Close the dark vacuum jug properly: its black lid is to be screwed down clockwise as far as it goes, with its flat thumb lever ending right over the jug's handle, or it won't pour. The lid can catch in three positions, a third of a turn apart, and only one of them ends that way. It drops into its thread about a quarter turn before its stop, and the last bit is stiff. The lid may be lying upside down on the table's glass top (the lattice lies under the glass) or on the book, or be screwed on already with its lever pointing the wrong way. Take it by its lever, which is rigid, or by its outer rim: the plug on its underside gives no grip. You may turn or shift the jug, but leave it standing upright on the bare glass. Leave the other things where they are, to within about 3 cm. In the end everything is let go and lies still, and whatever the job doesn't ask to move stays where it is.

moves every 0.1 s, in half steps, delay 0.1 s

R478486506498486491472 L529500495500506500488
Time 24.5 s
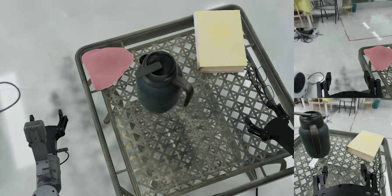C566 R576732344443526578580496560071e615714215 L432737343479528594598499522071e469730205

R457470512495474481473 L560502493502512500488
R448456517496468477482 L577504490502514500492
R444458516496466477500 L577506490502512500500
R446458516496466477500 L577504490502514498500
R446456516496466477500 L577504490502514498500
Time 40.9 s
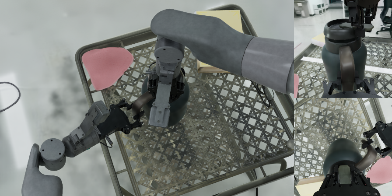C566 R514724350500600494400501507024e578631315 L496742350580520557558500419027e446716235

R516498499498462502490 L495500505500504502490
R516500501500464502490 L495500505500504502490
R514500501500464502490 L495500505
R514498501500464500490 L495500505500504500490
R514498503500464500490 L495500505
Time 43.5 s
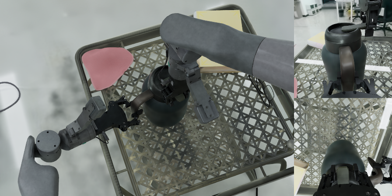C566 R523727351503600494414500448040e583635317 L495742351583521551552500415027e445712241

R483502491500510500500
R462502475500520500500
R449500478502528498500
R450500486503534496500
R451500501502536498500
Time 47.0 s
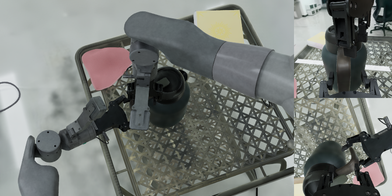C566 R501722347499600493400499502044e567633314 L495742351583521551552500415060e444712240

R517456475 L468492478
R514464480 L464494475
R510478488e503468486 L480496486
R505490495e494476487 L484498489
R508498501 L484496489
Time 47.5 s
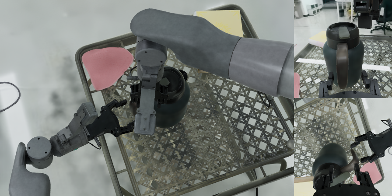C566 R503715342499600493400499502044e572626312 L490741347583521551553500415060e441712236

R504500501 L480496488e480490488
L483496491e481490490
R504502499 L485498491
R504502499 L489494494
L487496492
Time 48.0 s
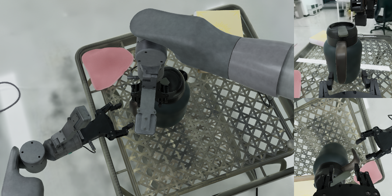C566 R504715343499600493400499502044e571625311 L486740344583521551553500415060e438711233

L487498492
L491500496
L496500501
hold
hold
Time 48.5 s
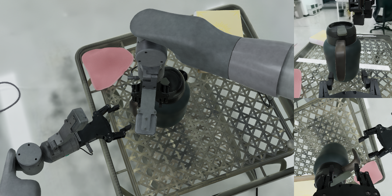C566 R504715342499600493400500502044e571625311 L485740343583521551553500415060e437711232

hold
hold
hold
hold
hold
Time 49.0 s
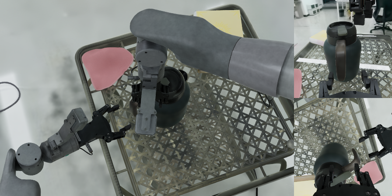C566 R504715342500600493400500502044e571625311 L485740343583521552553500415060e437711232

hold
hold
hold
hold
hold
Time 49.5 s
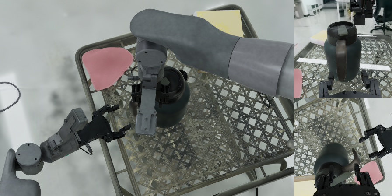C566 R504715342500600493400500502044e571625311 L485740343583521552553500415060e437711232

done
